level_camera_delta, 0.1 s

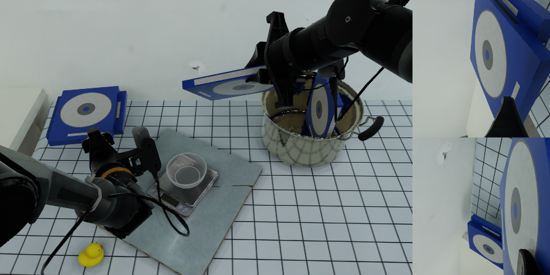R 71 348 454, -45 73 52, 6 60 -80, 15. L -234 512 436, -43 34 83, 15 94 -31, 47. Camera 620, -2 75 67, 100 3 0

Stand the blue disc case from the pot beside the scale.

R473518494486510520485 L500500500500500500499
